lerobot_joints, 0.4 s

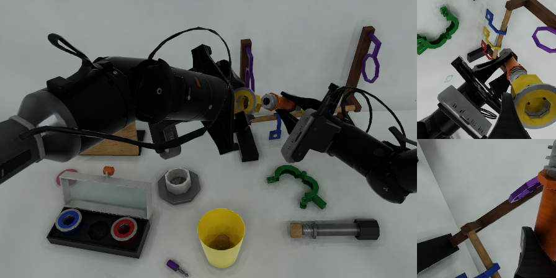R joints 14 122 -59 -28 -59 -41, 500 -94 165, 81 58 -1, 35 -47 81, 22. L joints -33 100 -82 -14 25 -118, 410 -4 245, 60 -53 -60, 78 23 58, 45. Camera 10 33 579, 70 2 -71, -1 -100 -4
{"right_j1.pos": 14.1, "right_j2.pos": 122.3, "right_j3.pos": -58.9, "right_j4.pos": -27.6, "right_j5.pos": -59.0, "right_j6.pos": -41.4, "right_grip.pos": 22, "left_j1.pos": -33.4, "left_j2.pos": 99.8, "left_j3.pos": -81.6, "left_j4.pos": -13.9, "left_j5.pos": 24.6, "left_j6.pos": -117.8, "left_grip.pos": 45}

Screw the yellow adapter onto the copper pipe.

{"right_j1.pos": 14.1, "right_j2.pos": 122.3, "right_j3.pos": -58.9, "right_j4.pos": -27.6, "right_j5.pos": -59.0, "right_j6.pos": -41.4, "right_grip.pos": 0, "left_j1.pos": -33.9, "left_j2.pos": 99.9, "left_j3.pos": -82.4, "left_j4.pos": -14.6, "left_j5.pos": 24.0, "left_j6.pos": -118.2, "left_grip.pos": 0}
